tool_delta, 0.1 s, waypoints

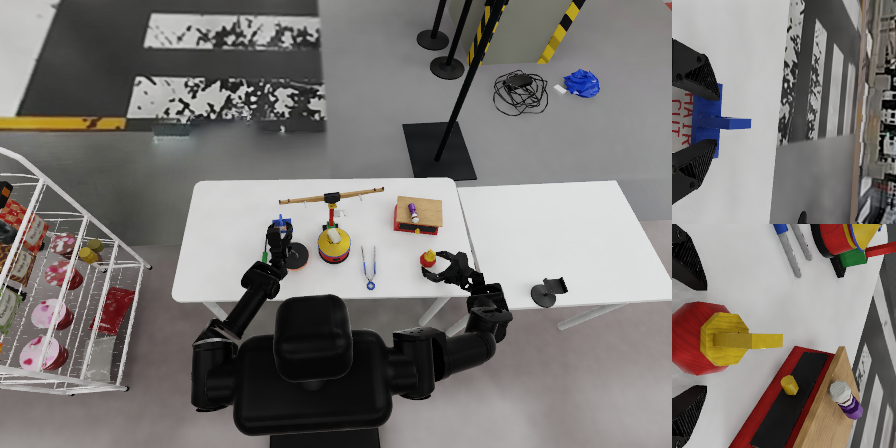R 395 1365 600, -59 50 64, 73 -1 68, 84. L -223 1302 731, -9 35 93, 100 0 10, 36. Camera 1395, 1 87 49, 100 -1 0

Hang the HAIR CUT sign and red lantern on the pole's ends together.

R500500499500500500501 L500500500500501500499
